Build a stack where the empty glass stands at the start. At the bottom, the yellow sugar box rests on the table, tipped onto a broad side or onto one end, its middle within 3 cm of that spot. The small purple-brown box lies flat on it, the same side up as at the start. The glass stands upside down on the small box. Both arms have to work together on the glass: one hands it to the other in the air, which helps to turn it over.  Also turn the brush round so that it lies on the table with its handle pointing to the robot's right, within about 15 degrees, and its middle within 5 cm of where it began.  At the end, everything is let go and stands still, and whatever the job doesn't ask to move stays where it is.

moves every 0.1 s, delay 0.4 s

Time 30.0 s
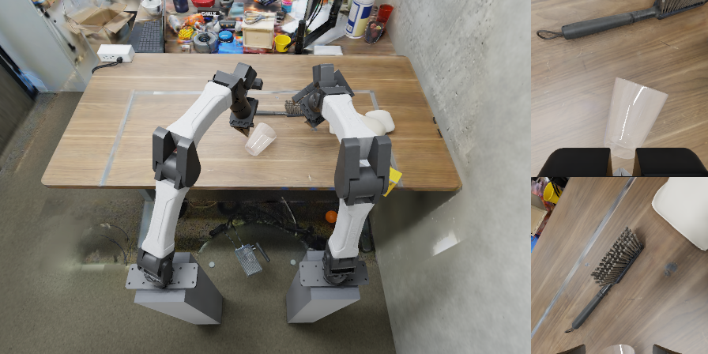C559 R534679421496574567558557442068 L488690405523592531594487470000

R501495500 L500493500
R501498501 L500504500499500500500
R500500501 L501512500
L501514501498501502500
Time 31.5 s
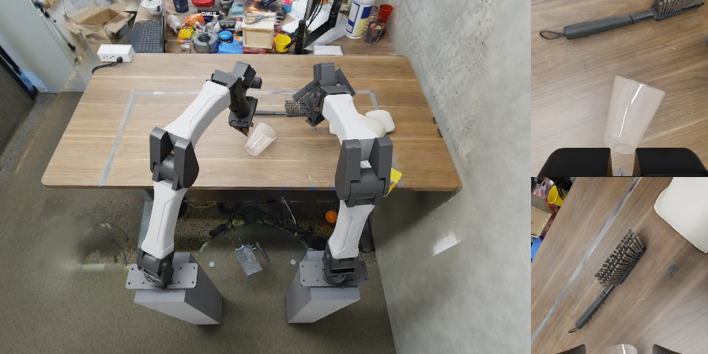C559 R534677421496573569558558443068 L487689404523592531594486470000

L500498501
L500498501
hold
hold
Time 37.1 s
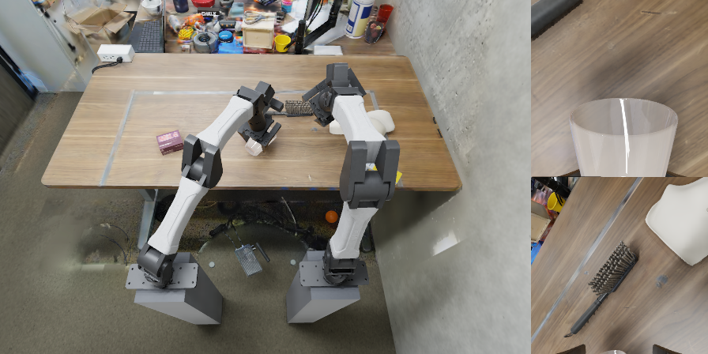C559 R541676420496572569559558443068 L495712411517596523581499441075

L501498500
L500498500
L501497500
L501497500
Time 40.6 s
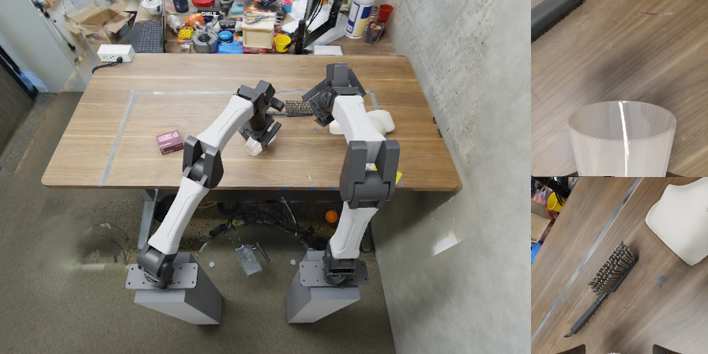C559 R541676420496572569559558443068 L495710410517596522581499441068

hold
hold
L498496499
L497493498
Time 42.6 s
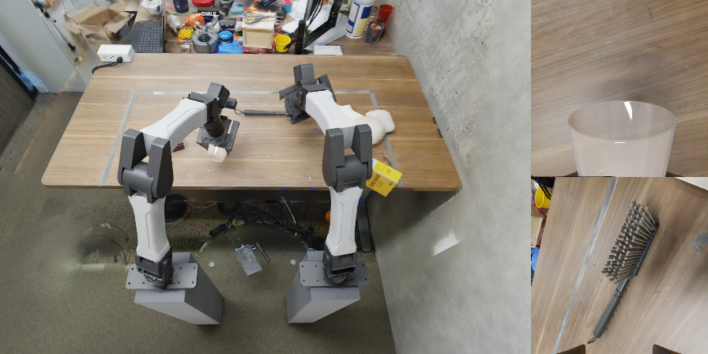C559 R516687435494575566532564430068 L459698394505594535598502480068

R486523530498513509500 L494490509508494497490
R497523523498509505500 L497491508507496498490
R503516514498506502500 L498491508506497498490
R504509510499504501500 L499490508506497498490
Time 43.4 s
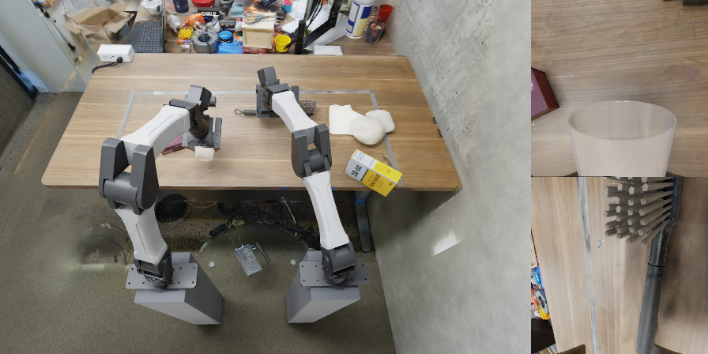C559 R496702455495575566501566425068 L451696393501591542600501494068

R503496502 L499498503
R503496502
R502496502 L501502499
R502497502 L500502499
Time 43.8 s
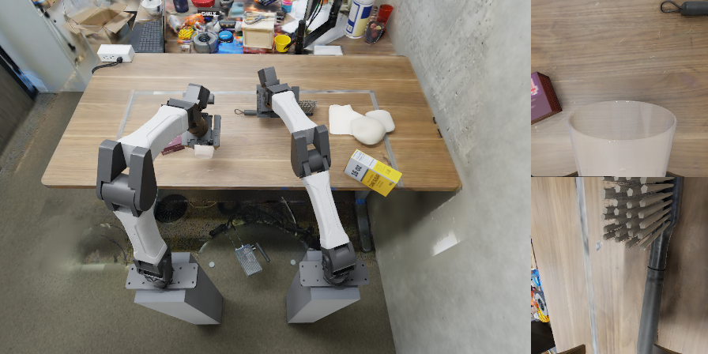C559 R497702455496575566500566425068 L451693395502588547600500497068

R501499501 L500502499
R501503500 L500502499
R500504499
R500503499
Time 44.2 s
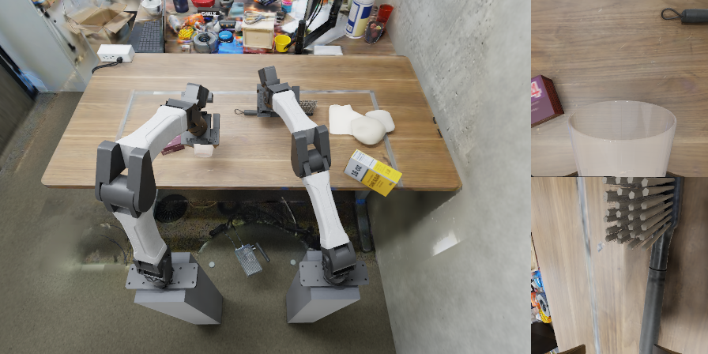C559 R497700456496574567498567426068 L451693396501588548600500498068

R500502499
hold
hold
R500507499
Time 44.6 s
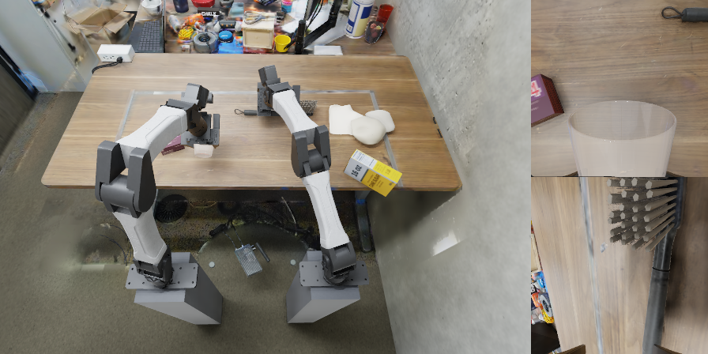C559 R498700456496574567498567426068 L451693395501588547600500498068

R500512499498500499500
R501519498497500499500
R501520498497500499500
R501519498497500499500
R501518498
R501518498497500499500
R501517499
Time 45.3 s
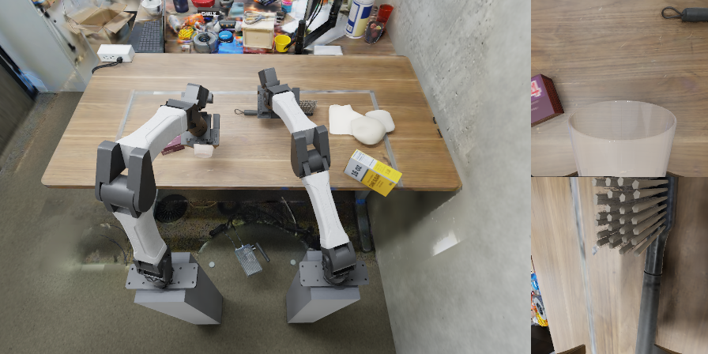C559 R498705455497576565499565424068 L451693395501588547600500498068

R500513500
R500508500
R500507501499500500500
R500509500
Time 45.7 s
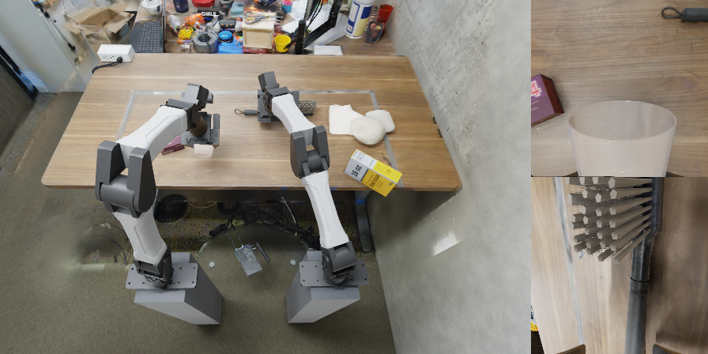C559 R498710454498578562500562422068 L451693395501588547600500498068

R500509500
R500509500
R500509500
R500509500
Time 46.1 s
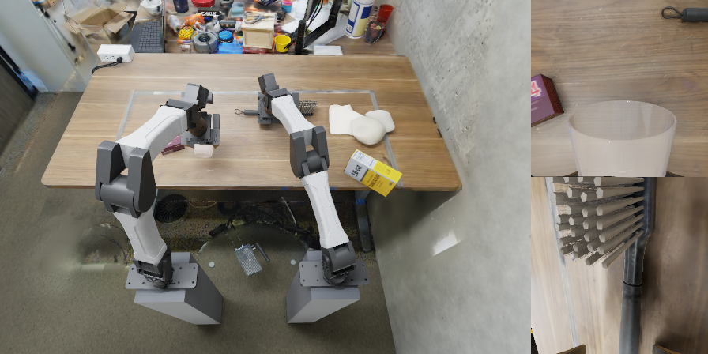C559 R498711454498579562500562421068 L451693395501588547600500498068

R501509500
R500509500
R501509500
R500509500
R500508500
R500508500
R501508500
R500508500
R500508500
R500510500499500499490
R500512500499500499490
R500512499499500499488
R500511500499500499493
R500513498498500499486
R500511498
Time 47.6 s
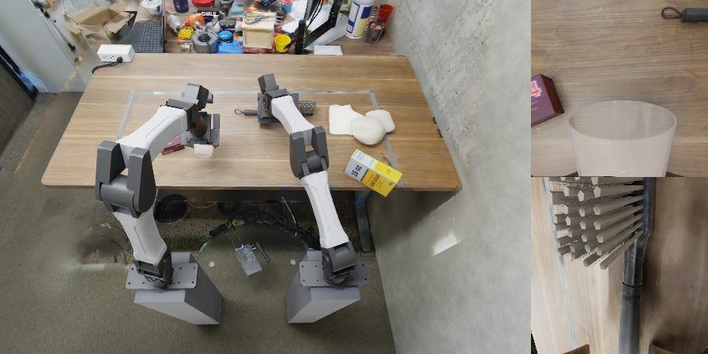C559 R498712454498579562499562421055 L451693395501588547600500498068

R500513497498500499486
R500511498
R500514496497500498486
R500509495
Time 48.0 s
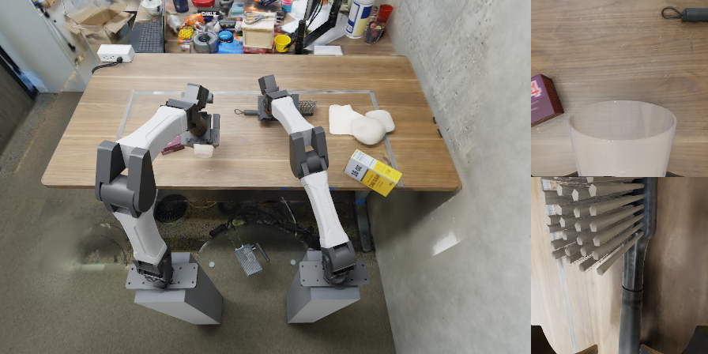C559 R498713455498578562499562422033 L451693395501588547600500498068

R500510493497499498476
R500500500500500500480
R500500500500500500482
R500500500500500500482
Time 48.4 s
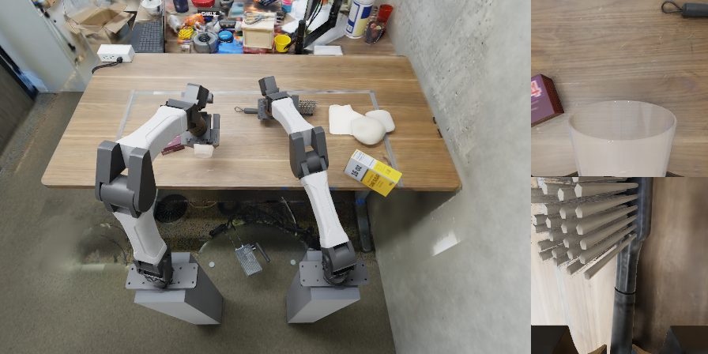C559 R498714456497578563498563422020 L451693395501588547600500498068

R500500499500500500482
hold
hold
hold
hold
hold
hold
R500500500
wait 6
R500496500
R500493501501500500490
R500483498
R500472495503500500490
R503460488503495494490
R505448480503489487490
R511444482504479476490
R515440487507471467490
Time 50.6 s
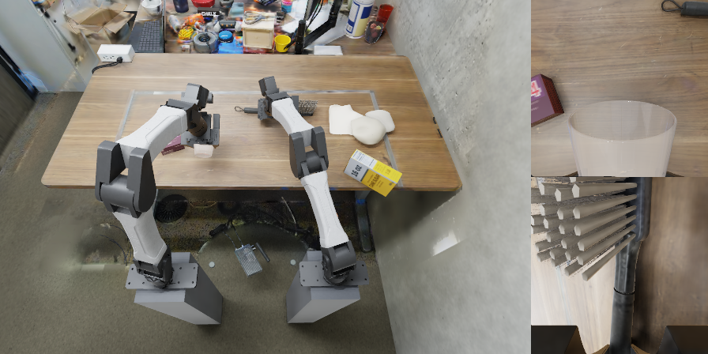C559 R498714456497577564498563423019 L451693395501588547600500498068

R517438495511465462490
R520436498512462459490
R523436499512461457490
R525436500512460456490
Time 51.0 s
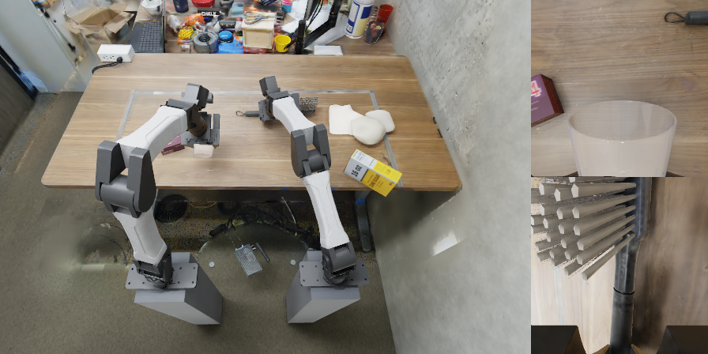C559 R500712452499579562518561423019 L451693395501588547600500498068

R526437501512460456490
R526439501512460456490
R526441503512459456490
R526442505512459456490
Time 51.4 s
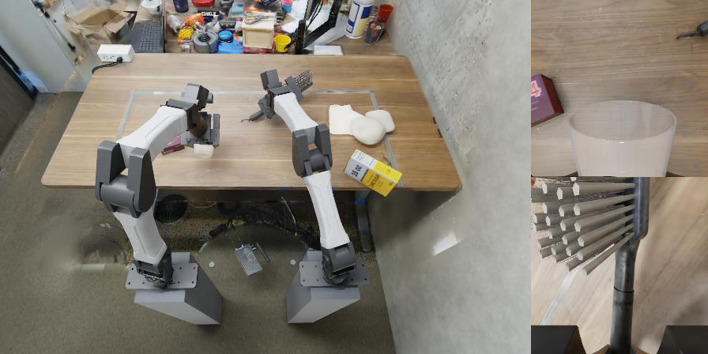C559 R504708451501575567564551442018 L451693395501588547600500498068

R524445507512459457490
R523447509511459457490
R521449510511459458490
R520452512510459459490
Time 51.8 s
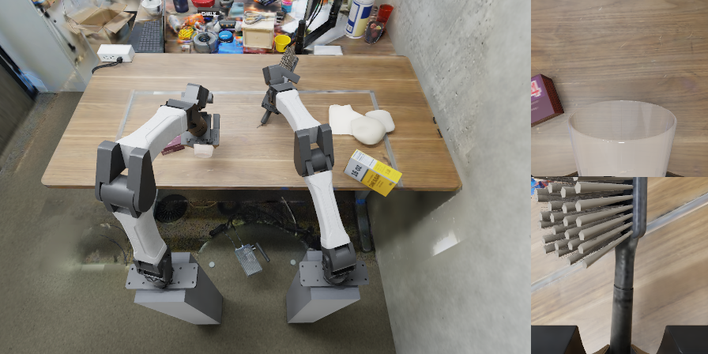C559 R511705451500572570595522477018 L451693395501588547600500498068

R519455514510458459490
R518457515509458459490
R517460517509459460490
R517461518508459460490
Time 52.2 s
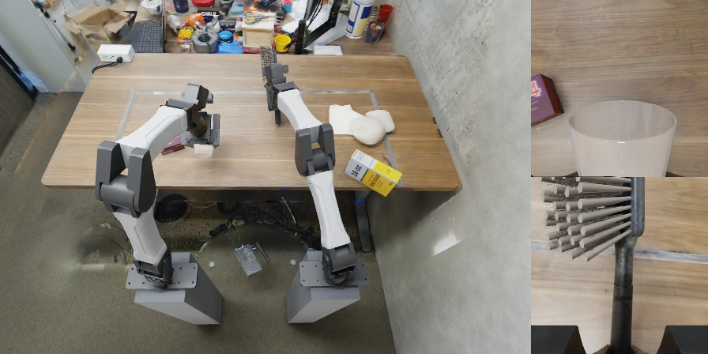C559 R517705453500571571597484517019 L451693395501588547600500498068

R516462520508459460490
R515463522509459460490
R512469523509460462490
R509473523509462464490
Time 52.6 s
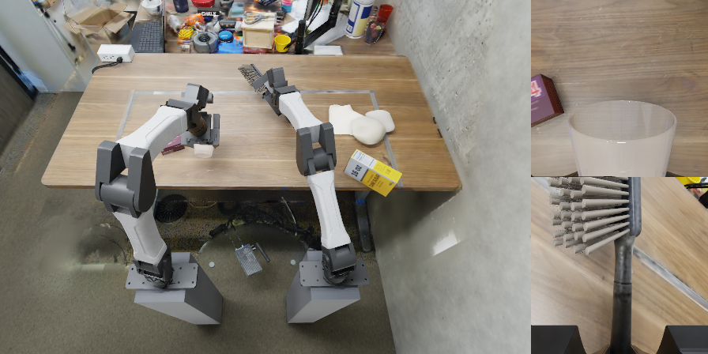C559 R524708454499573568570452552019 L451693395501588547600500498068

R504476523510471475490
R499484521509479483490
R497493512505486489490
R495502506502490492490
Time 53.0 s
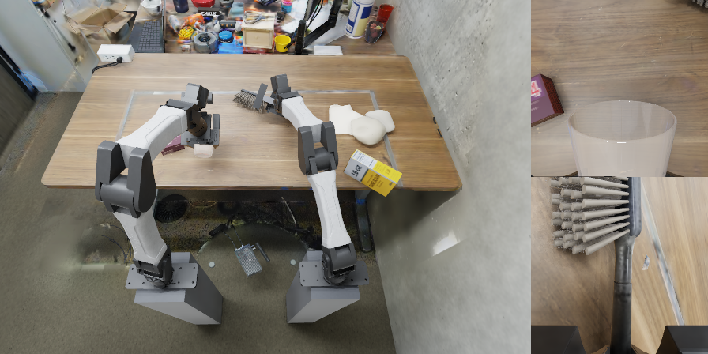C559 R530712457500574567526435572019 L451693395501588547600500498068

R494508501500492494490
R494510498498493495490
R494510495497494495490
R495511494496495496490
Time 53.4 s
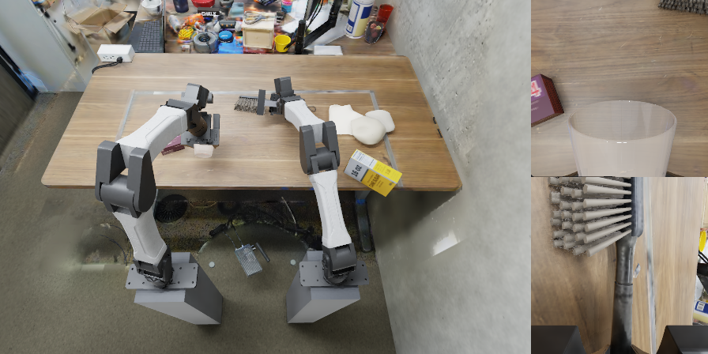C559 R531710463498567574510427567018 L451693395501588547600500498068

R495511493495495496490
R495510492495496496490
R495509491494496496490
R495509491494496496490
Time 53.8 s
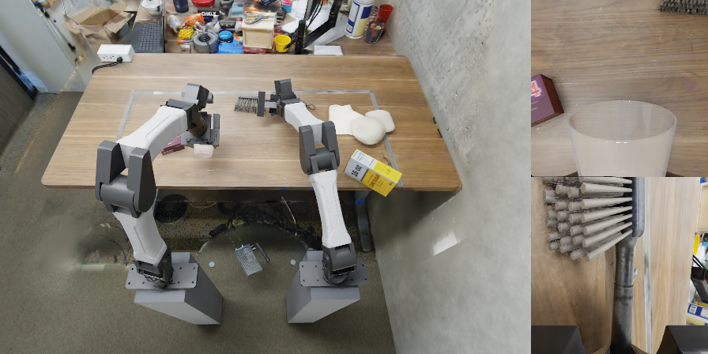C559 R530711464497565576508424565018 L451693395501588547600500498068

R496509491494496496490
R497509491494496496490
R499509491494497497490
R500508492495498498490
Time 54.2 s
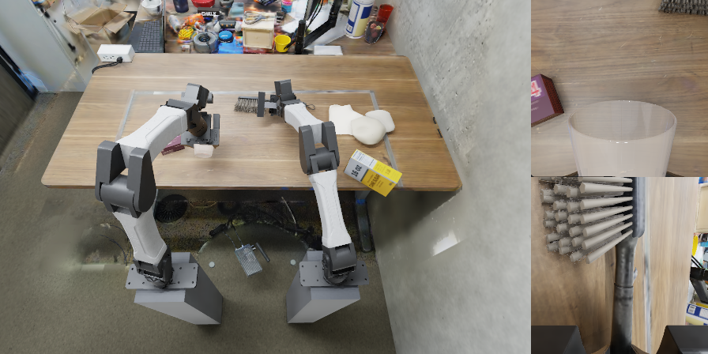C559 R530711465497564576508424564018 L451693395501588547600500498068

R500504494497499499490
R500503495
R500503495
R500503496
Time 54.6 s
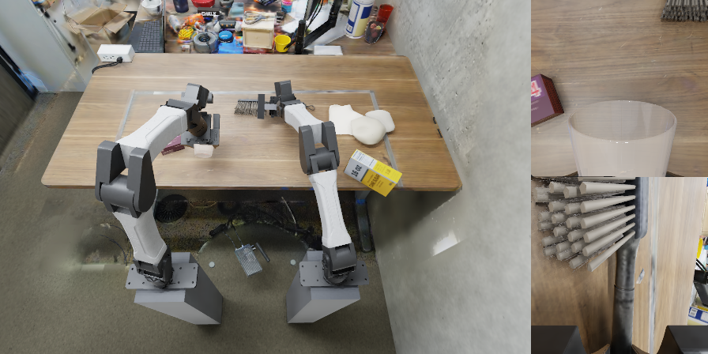C559 R530713464497566575503425566019 L451693395501588547600500498068

R500503496
R500503496
R500503496
R500503496
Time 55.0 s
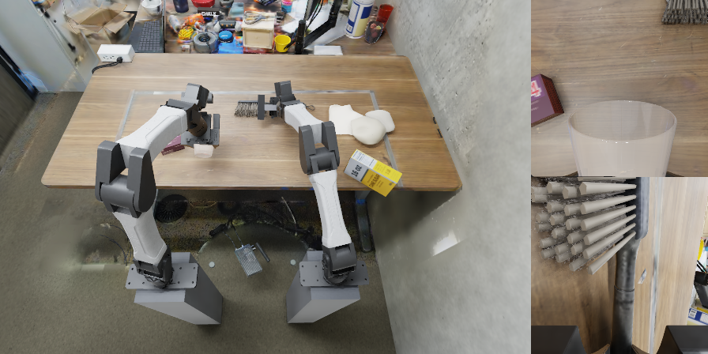C559 R530713463497567575503425567019 L451693395501588547600500498068

R500502497
R500502498
R500502499
R500502499
R500502499
hold
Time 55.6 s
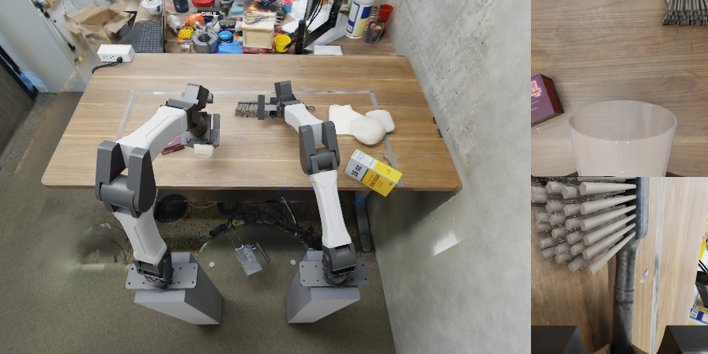C559 R530713463497567574503426567018 L451693395501588547600500498068

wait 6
R500499502499500500514
R500496503499500500506
R500495505500500500515
R500495507501501501507
R499491506503501501507
R500488503503501502500
R500477496504501502500
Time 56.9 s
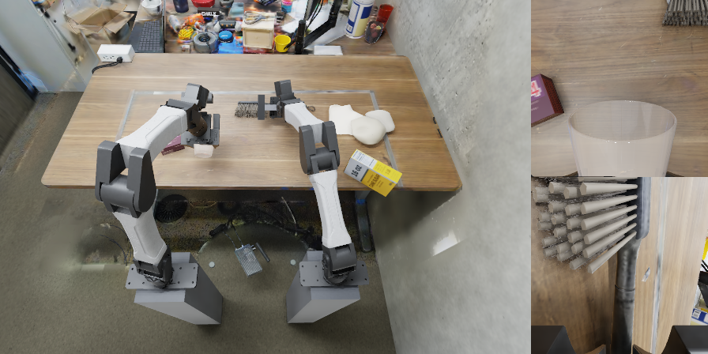C559 R531713462498570571502429570027 L451693395501588547600500498068

R500466488504501502500
R505454478502502502505
R508440476503504503505
R521430473502509505512
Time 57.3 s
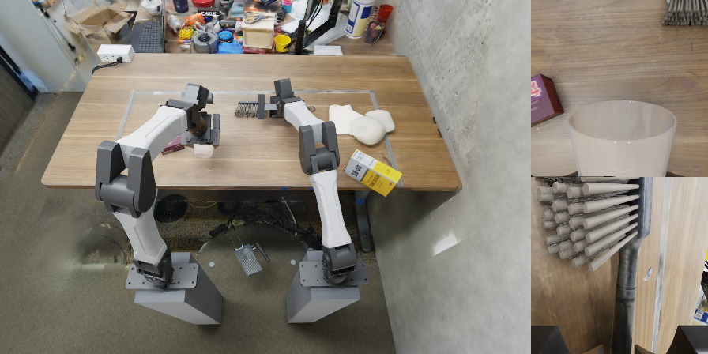C559 R531712461498571571501429571031 L451693395501588547600500498068

R530420474502512507509
R538413475503515508512
R546410477504518509508
R549413475503519508514
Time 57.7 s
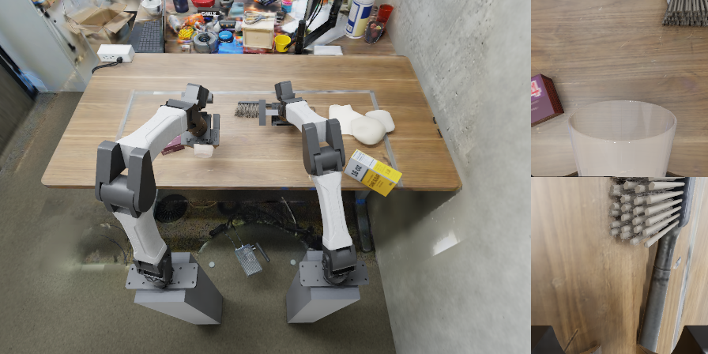C559 R534712445501582557501443582041 L451693395501588547600500498068

R547417475502518508508
R543421475503517507512
R542424473503516507507
R543432470504515506509
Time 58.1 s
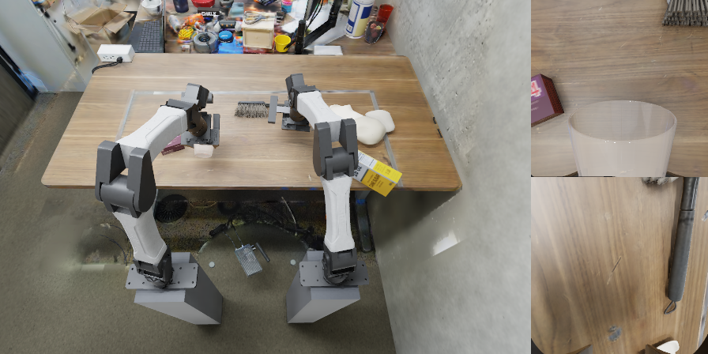C559 R548700427508592538517461590057 L451693395501588547600500498068

R545439469506515505500
R546451467508513503500
R546462468510512502500
R546472469511511501500
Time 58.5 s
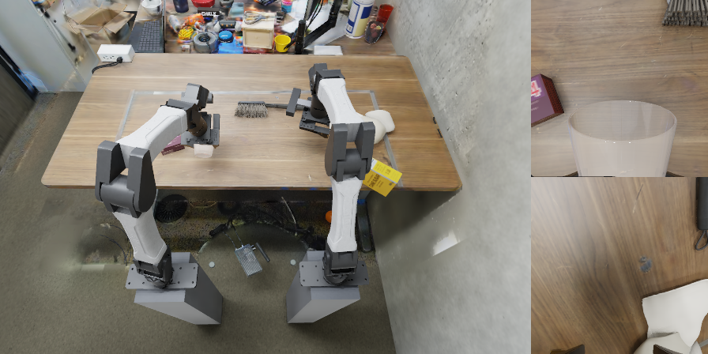C559 R563689410510598517535481592071 L451693395501588547600500498068

R547477475513509499500
R549480480514508497500
R551481483515507496500
R544489497514504497500
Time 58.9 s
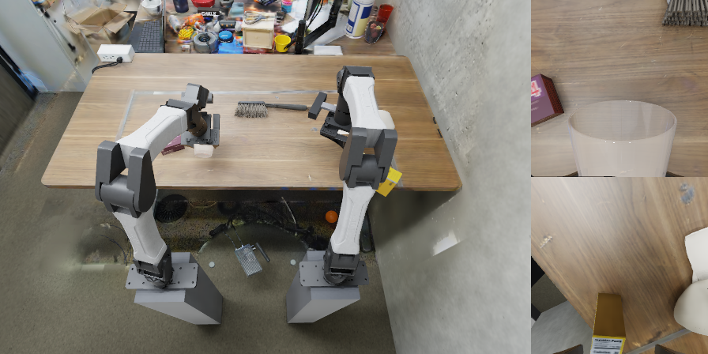C559 R577685387507600498550498587074 L451693395501588547600500498068

R537497510513502497500
R526500527514498497500
R520501536515497496500
R517499541517496495500
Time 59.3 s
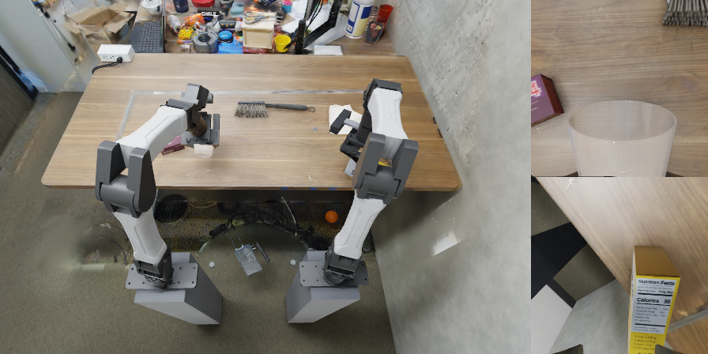C559 R589686366502599485561511579074 L451693395501588547600500498068

R518494543520497494500
R518490544523497493500
R519489544523498492500
R519489545523498492500
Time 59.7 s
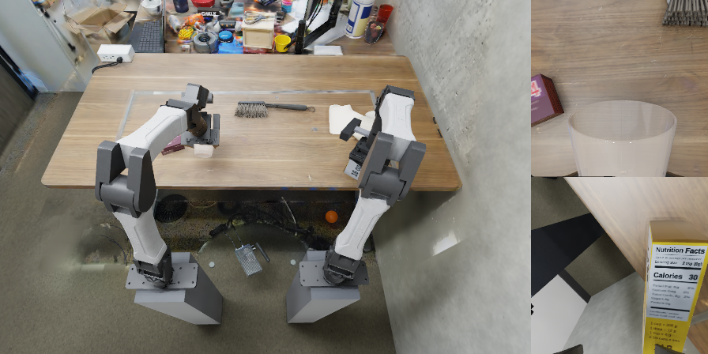C559 R592689362498597477561520576074 L451693395501588547600500498068

R519489545523498491500
R518489544523498492500
R516492539520498492500
R513494532517499493500
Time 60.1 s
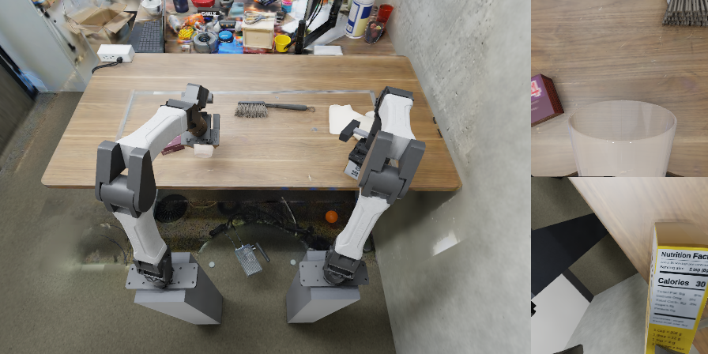C559 R592689362497597477561520577074 L451693395501588547600500498068

R511495525514500494500
R509497520510500496500
R507499515507500497500
R505501510504500498500
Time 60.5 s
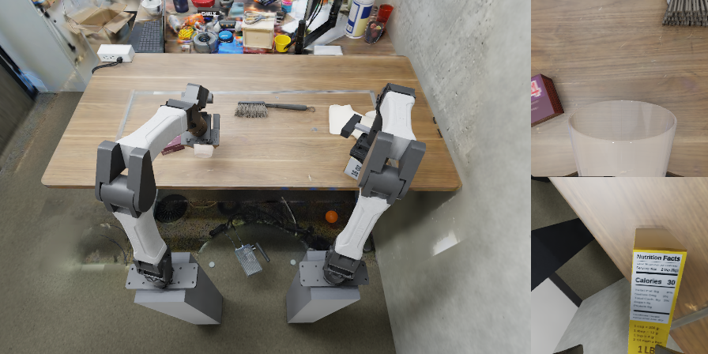C559 R594688368500599487559511580074 L451693395501588547600500498068

R503502505
R501502501
R500502499
R500502498
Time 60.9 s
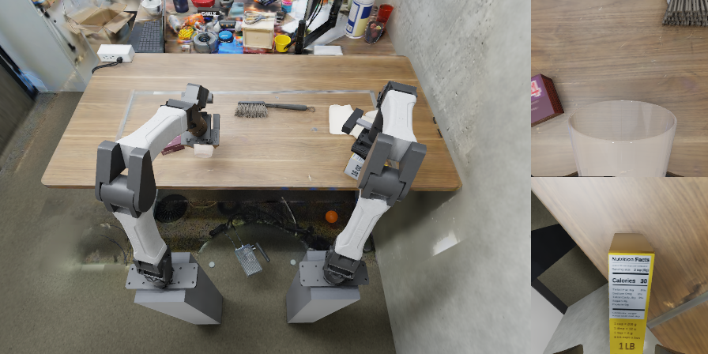C559 R595686373504600495559502580074 L451693395501588547600500498068

R500502498
R499502498
R499502498
R499502498
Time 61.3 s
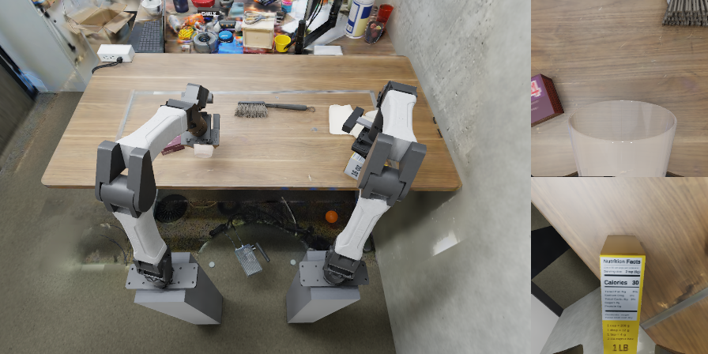C559 R596686374504600496559500580074 L451693395501588547600500498068

R499502498
R499502498
R499502498
R498508501499501500500
R496514504498502499500 L500499501
R495526507497502497500
R495537508495503495500
R496540506495503494500
R500536505496503493500
R504525504499503493500 L500498501
R505517504500502494500
R504510503501502495500
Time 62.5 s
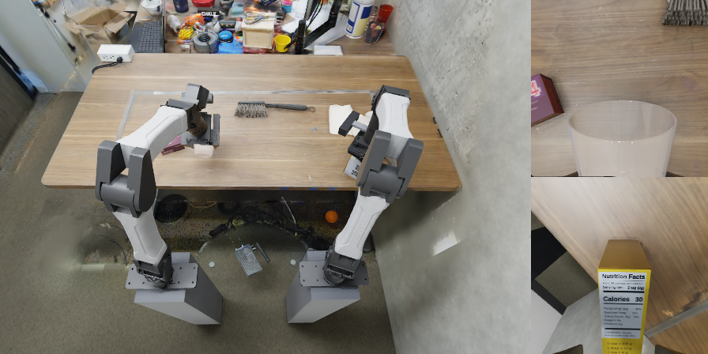C559 R593695375506599491560504580074 L451694395501588547600500498068

R502507503500502496500
R501506501
R501505501
R501505500500501498460
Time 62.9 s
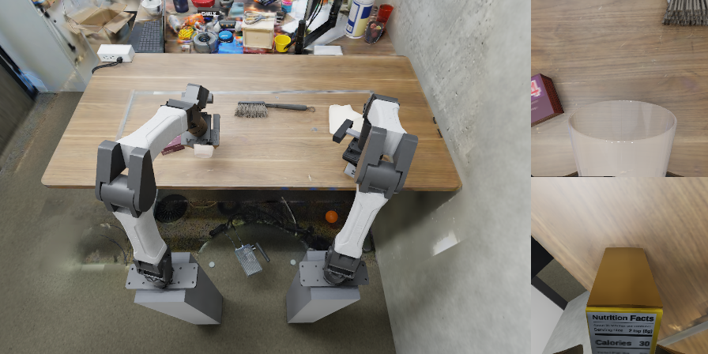C559 R594700375510599490561502579074 L451694395501588547600500498068

R500504501500501499460
R500504500500501499460
R500503500500501499460
R500503500500500499462
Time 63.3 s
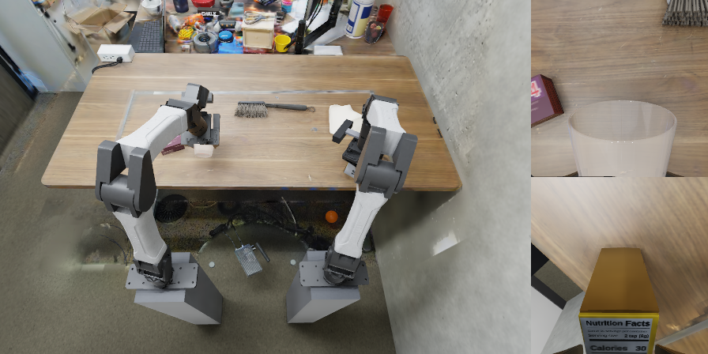C559 R594701376511599490561501579060 L451693396501588547600500498068

R500503500500500499462
R500503500500500500462
R500497501502500502490
R500491501505500504490
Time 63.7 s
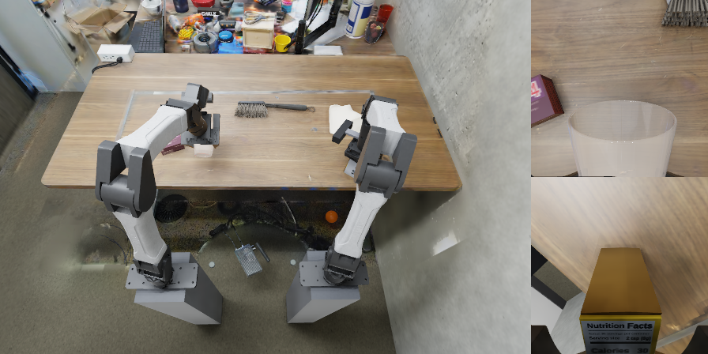C559 R594701375511599490562501579040 L451693395501588547600500498068

R500476502511499508490
R498461503517498513490
R496446504523498517490
R494434505527497518490
R488429509529498517490 L501498501500498499490
R484428513530501516490 L503496501500496498490
R477435518530506516490 L507489503501492494490
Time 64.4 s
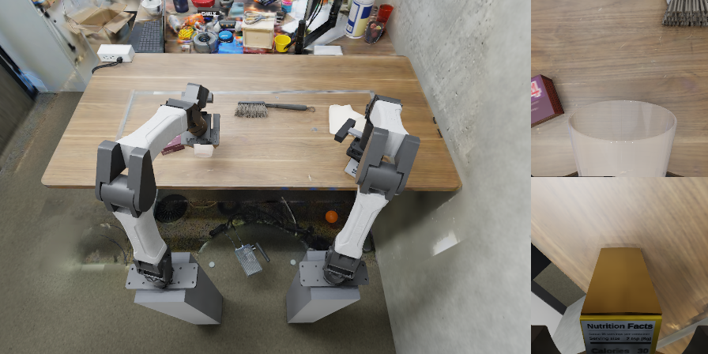C559 R595699375502600497564501577039 L451693395501588547600500497068

R471442520529510517490 L511484503501487491490
R465449523529515518490 L517476505502481486490
R464452527530519517490 L521471506502477483490
R462455529531522517490 L524467506502473480490
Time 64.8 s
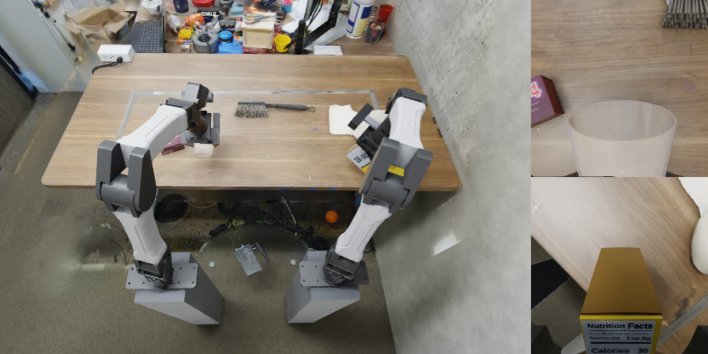C559 R593686377487597519568495573039 L451692396501588548600499499068

R462456532531523517490 L526465505502470478490
R460455538533523516490 L529465504501469477490
R461453542535523514490 L529465503501469477490
R462451546537524512490 L529464504501468476490
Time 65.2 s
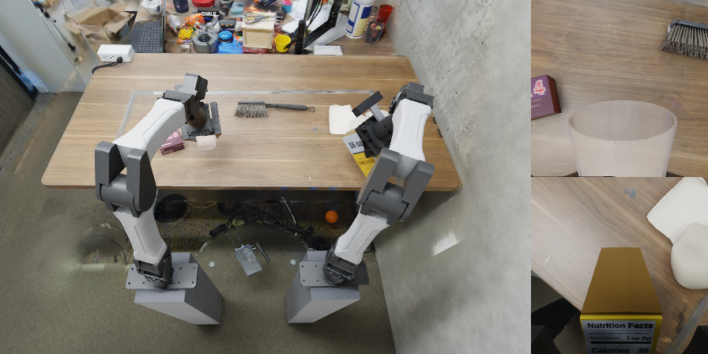C559 R584680380479590539582495557039 L454683400502585552597486519068

R463449548538526509490 L527465506501467476490
R465449551539528506490 L526466506501467476490
R467448553541529504490 L525466508501467477490
R468448555542531502490 L523469507501468478490
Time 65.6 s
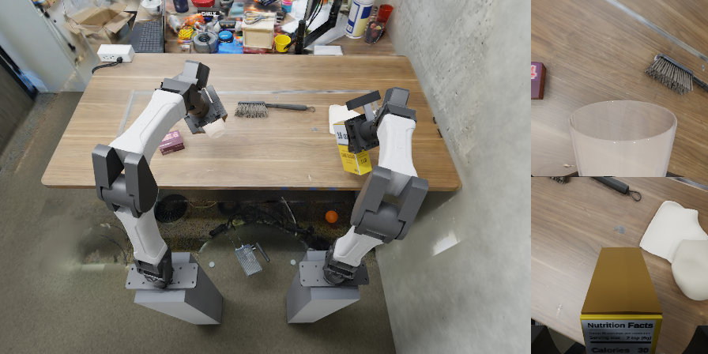C559 R570680385479579558594499535039 L463671402506582557583465543068

R470446556543532500490 L521471508501470480490
R471443557544533499490 L516476506500474483490
R472442559544534499490 L512480506500477485490
R474447558544536500490 L507487505500482489490
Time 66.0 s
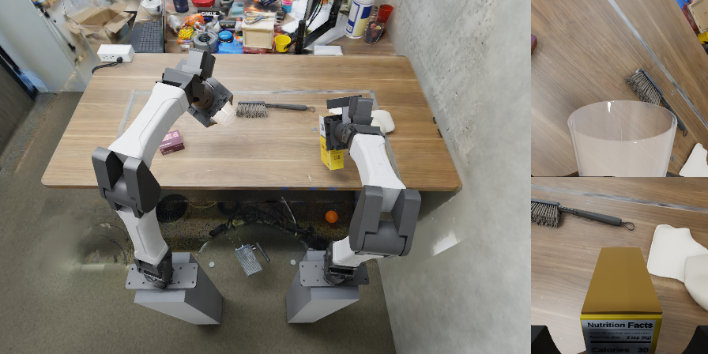C559 R554683393493567574599497513039 L471660404506579561558448562068

R475450553543536501490 L505492503500486492490
R483457544542533504490 L503496502500490495490
R490460539542528507490 L502498502501494497490
R500458532539521510490 L502497503501496498490
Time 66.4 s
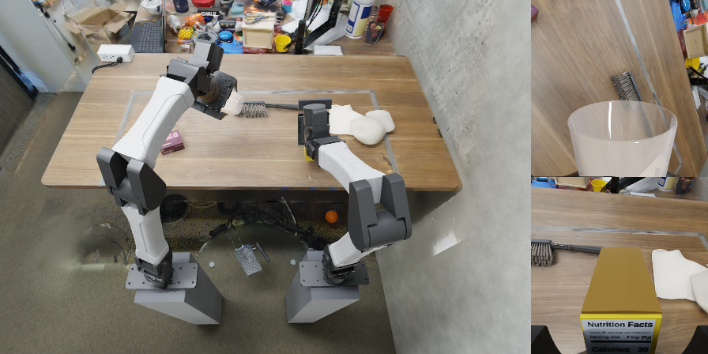C559 R538685404515549586599489489039 L476653406504578563536440571068

R508459525536516511490 L502497503502497498490
R510463516529511510490 L502497503502497498490
R507463514524508509490 L502497503502497498490
R504458514521505508490 L502497502502498499490
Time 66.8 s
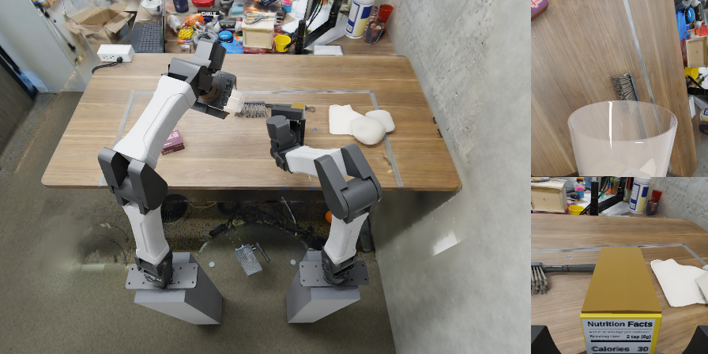C559 R529693412534530589594490468039 L476653406503578562530440574068

R502457514518504507490 L502497502
R502457513517503506490 L502498502
R502458513516503506490 L501498502
R502459512515503506490 L501498502
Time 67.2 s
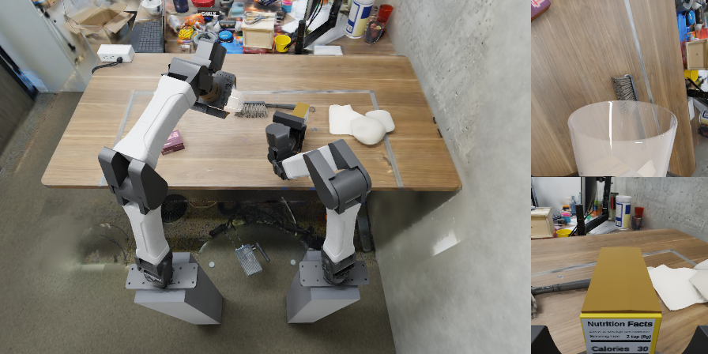C559 R531695412539521590592497461039 L476653406502578562528440575068

R502461512514503505490
R502463511513503505490
R501465510512502504490
R499469509510501504490
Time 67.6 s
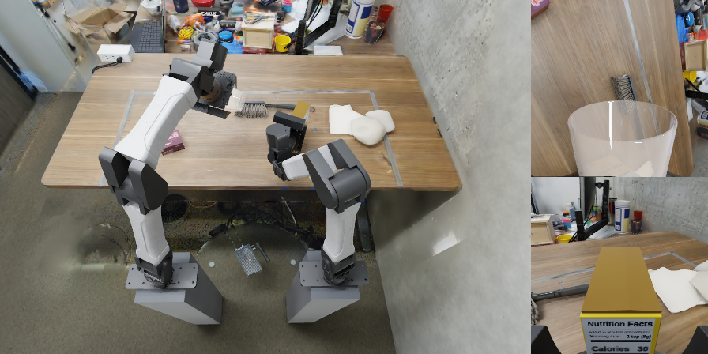C559 R531693413539519590592500460039 L477652406502577563527439574068

R498474507508500503490
R497482504505499502490
R498491502
hold
